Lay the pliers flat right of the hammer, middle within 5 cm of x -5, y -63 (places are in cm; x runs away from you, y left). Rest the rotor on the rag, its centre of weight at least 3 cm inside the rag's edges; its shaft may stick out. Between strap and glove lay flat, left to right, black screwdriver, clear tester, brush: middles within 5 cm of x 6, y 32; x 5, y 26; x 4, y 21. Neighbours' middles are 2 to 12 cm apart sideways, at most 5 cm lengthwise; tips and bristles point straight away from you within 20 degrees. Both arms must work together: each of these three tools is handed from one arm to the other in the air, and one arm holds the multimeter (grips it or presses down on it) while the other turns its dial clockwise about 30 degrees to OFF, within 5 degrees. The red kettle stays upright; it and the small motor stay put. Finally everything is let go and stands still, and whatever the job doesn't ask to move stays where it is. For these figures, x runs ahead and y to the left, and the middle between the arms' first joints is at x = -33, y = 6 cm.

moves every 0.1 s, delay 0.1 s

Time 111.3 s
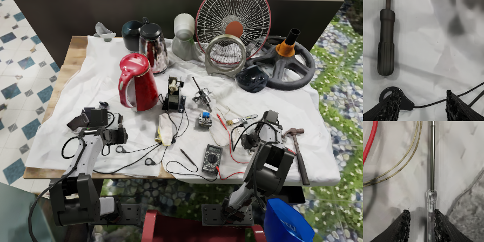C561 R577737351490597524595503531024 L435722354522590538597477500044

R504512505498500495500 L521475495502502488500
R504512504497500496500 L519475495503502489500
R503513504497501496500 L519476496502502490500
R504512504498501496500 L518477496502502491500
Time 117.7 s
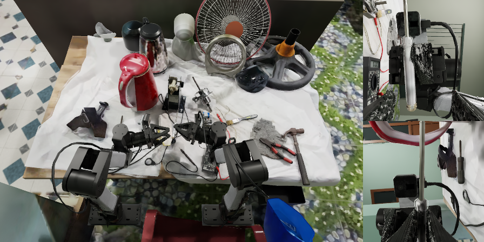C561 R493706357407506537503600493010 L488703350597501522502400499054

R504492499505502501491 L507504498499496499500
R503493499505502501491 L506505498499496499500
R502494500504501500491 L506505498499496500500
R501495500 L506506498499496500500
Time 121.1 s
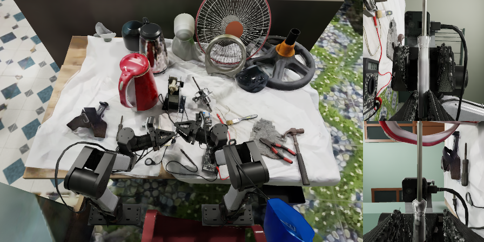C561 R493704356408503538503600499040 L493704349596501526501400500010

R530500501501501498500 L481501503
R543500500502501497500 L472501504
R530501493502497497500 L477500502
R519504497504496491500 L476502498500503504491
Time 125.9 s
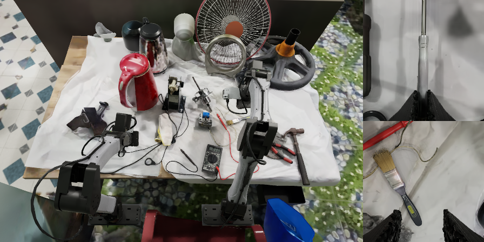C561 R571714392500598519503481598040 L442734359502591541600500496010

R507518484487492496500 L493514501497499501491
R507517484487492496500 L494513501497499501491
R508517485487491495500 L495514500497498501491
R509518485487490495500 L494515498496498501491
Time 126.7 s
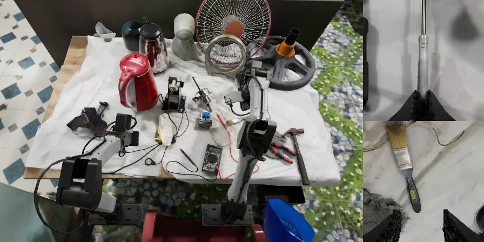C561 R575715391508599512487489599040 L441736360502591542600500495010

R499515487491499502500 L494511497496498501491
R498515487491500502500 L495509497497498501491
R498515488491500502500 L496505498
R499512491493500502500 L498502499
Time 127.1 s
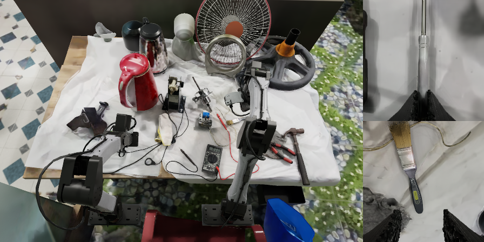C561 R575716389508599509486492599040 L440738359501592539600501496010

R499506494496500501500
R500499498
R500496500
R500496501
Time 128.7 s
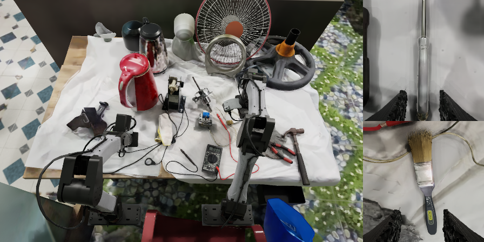C561 R574727385506600498484502599040 L440738359500592538600501497032

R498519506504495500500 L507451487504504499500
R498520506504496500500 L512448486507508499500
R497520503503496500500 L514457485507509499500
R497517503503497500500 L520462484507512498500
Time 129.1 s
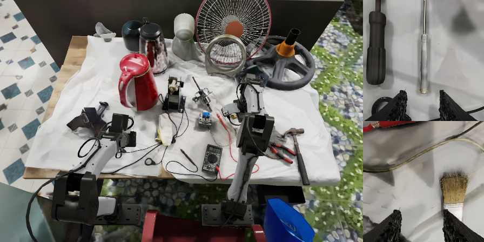C561 R575735385506600499480503598040 L440727355501590543600501496032

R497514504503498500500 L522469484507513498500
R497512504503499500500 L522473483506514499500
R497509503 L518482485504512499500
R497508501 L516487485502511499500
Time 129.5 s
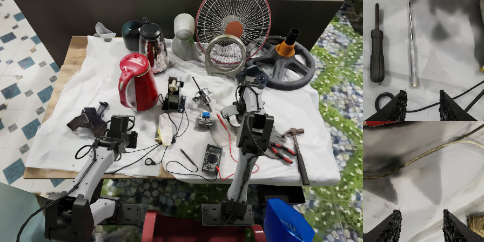C561 R575738386506600501479501598040 L444717353505585552599502487032

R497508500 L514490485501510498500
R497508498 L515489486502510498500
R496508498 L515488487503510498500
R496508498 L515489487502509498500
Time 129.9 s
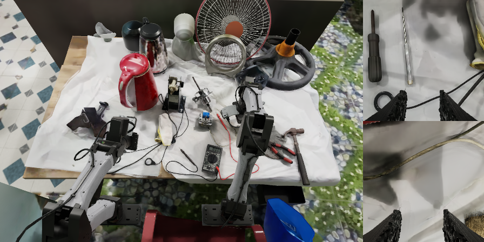C561 R575739386507600502479500598040 L446714351508583555598503482032

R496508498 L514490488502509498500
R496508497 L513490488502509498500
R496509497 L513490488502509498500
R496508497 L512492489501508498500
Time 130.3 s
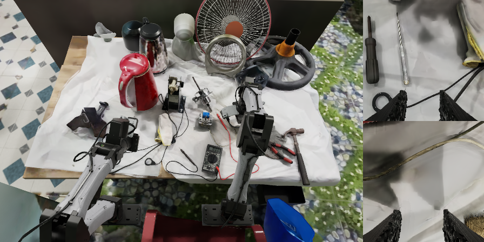C561 R575739386507600502479499598040 L448712350510582557598503479032

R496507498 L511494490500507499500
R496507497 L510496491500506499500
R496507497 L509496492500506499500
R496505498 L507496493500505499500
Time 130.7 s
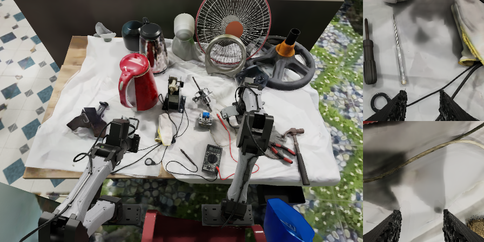C561 R575740386507600502479500598040 L449711349511581557597503476032

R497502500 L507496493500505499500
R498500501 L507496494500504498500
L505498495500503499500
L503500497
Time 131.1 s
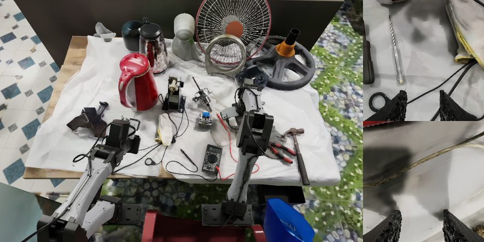C561 R575741385507600501479500598040 L450710348514581557596502473032

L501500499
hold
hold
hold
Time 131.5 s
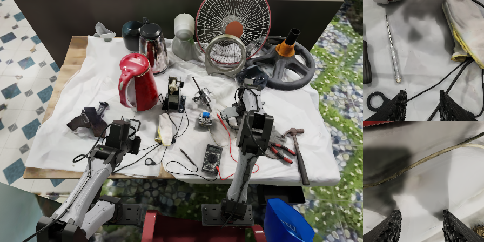C561 R575741385507600501479500598040 L451710347515581557596502472032

hold
R501484503
R503469506
R510465519504500497500
R516469530507500494500
R517485524504500494500
R523501523502501492500
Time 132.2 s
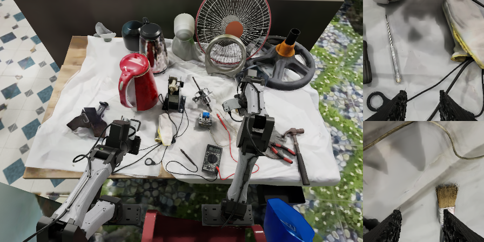C561 R576729394509599512477490597040 L451710347515581557596502472032

R527510523501502490500
R529511523502503490500
R527514519501503491500
R523517515501502492500
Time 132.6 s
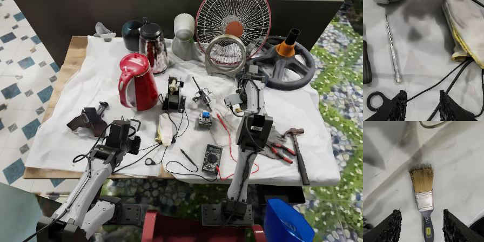C561 R581730402514598517476487596040 L451710347515581557596502472032

R520518513501502493500
R517519510500502494500
R516519509500502495500
R516520507500502496500
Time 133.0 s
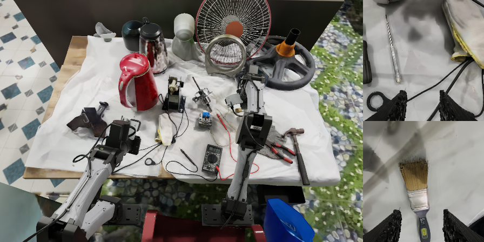C561 R582732404516597517476487596040 L451710347515581557596502472032

R515518506500502496500
R514519504499503496500
R513523502498503496500
R512526500497503496500
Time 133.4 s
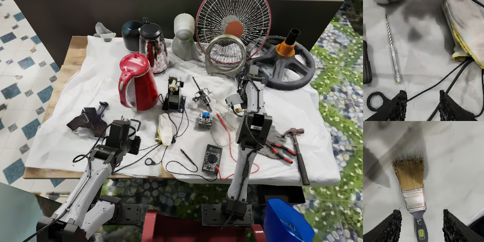C561 R583733405516597519476485596040 L451710347515581557596502472032

R511526499497503496500
R511523499497503497500
R511519500497503496500
R511516501498502496500
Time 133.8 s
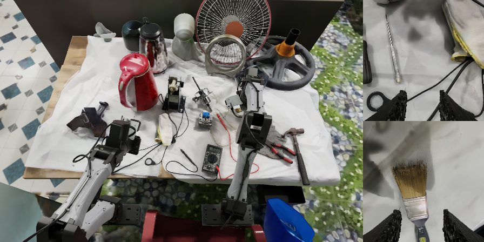C561 R583736405516597518476486596040 L451710347515581557596502472032

R511516500498502496500
R511516500498503497500
R510515499497502497500
R508510499498502498500
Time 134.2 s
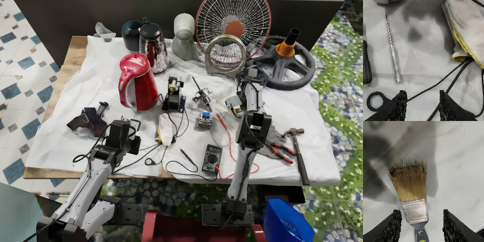C561 R584739405518597518476487596040 L451710347515581557596502472032

R505501501
R503498501
R503498501
R502498501
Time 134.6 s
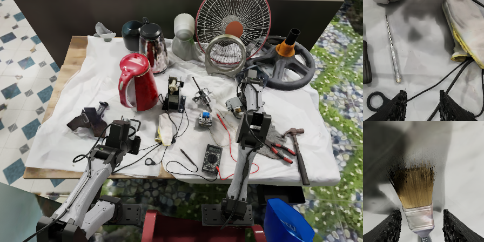C561 R586740405520597516477488597040 L451710347515581557596502472032

R501498501
R499498502
R499498502
R499498502
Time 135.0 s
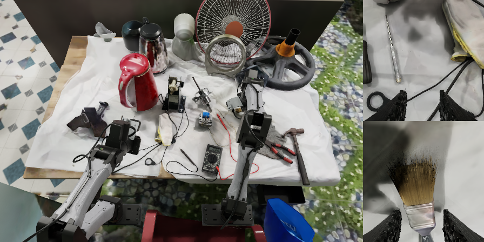C561 R586740405520597516477488597040 L451710347515581557596502472032

hold
R499499500
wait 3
R499499500500500500461 L500500500500500500528
R499499500500500500460 L500500500500500500528
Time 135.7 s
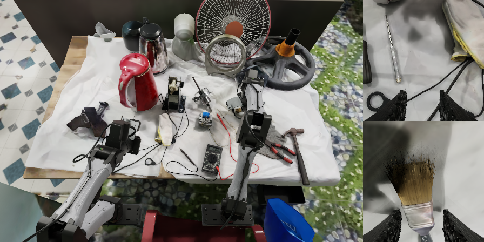C561 R587740405520597517477488597023 L451710347515581557596502472046

R499499500500500500478 L500500500500500500514
R499499500500500500478
R499499500500500500478
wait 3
R498485495500503500490 L503500500500501499500
R497470491500507500490 L506499499501502499500
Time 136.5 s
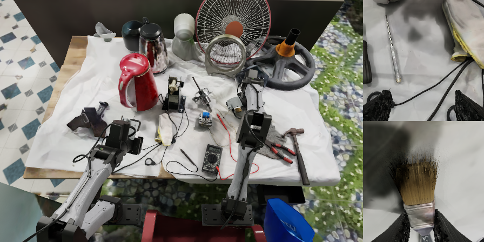C561 R587740405520597517478488597023 L451710347515581557596502472060

R496457487500510500490 L508499499
R496459489501508500490 L507499499
R493455482501512500490 L509498499502503499500
R489450476501516500490 L509498499502503498500
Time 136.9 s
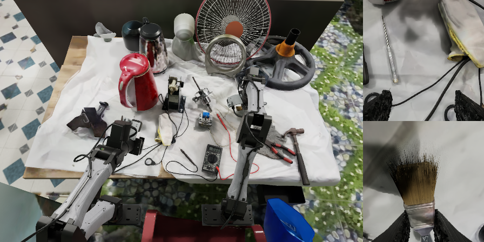C561 R586735403520597514486489598023 L452710347516581556595502470060

R489447477502516500490 L510498499502503498500
R479448477504518501490 L511498498503504498500
R470454476505521503490 L513498497503504498500
R461462473505523505490 L515497496503505498500
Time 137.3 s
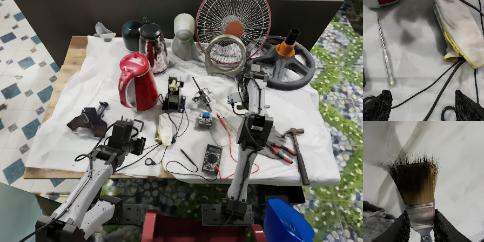C561 R584726398521597511504488599023 L455710347518580557595502467060

R457471469504525506490 L516496496504505497500
R457477469503526507490 L515495497505504497500
R459479471504527508490 L514495497505504497500
R460479471504528509490 L514494497505504497500
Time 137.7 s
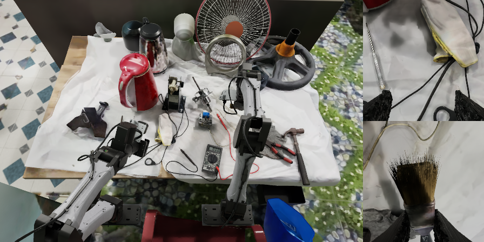C561 R572719391520598510531484594023 L459710345522579557592502461060

R460478471504528509490 L514494498505504497500
R459478471504528510490 L514494497504504497500
R458479471504528510490 L514495497504504497500
R459482470503528510490 L514494497504503496500
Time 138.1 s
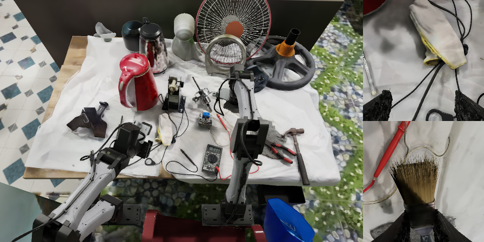C561 R564716386518598509553483583023 L463709345526577558590502457060

R460482470502528510490 L514495497505503496500
R462484471502529510490 L514494497505504496500
R463484470501529510490 L514494498505504497500
R463486470501529510490 L514493498505504497500
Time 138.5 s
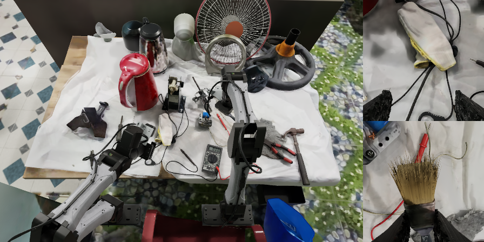C561 R554714380514599508574484565023 L467709344530576558588501453060

R464486471500529510490 L515493498505504497500
R464487472500528509490 L514494498504504497500
R465488473499529509490 L514494498504504496500
R466490473498529508490 L513495498504503496500
